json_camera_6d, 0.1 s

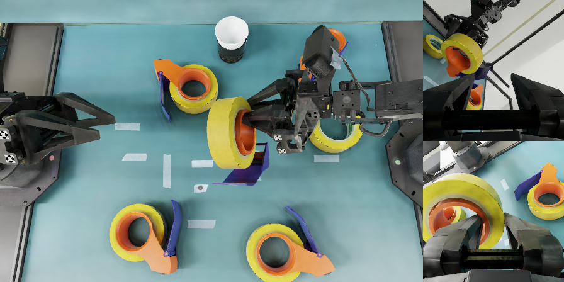R 62 -49 505, -89 2 46, 29 -76 59, 26. L -156 -21 391, 100 1 -3, -3 39 -92, 51. Camera 679, -4 -28 -96
{"right": {"position": [0.062, -0.049, 0.505], "rotation": [-0.359, -0.655, -0.665, 0.285, -0.755, 0.590], "gripper": 0.026}, "left": {"position": [-0.156, -0.021, 0.391], "rotation": [-0.003, -0.920, -0.392, -0.032, 0.392, -0.919], "gripper": 0.051}}

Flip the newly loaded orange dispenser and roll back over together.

{"right": {"position": [0.049, -0.055, 0.479], "rotation": [-0.212, -0.680, -0.702, 0.202, -0.733, 0.649], "gripper": 0.000}, "left": {"position": [-0.121, -0.009, 0.392], "rotation": [0.000, -0.919, -0.394, -0.039, 0.393, -0.919], "gripper": 0.050}}
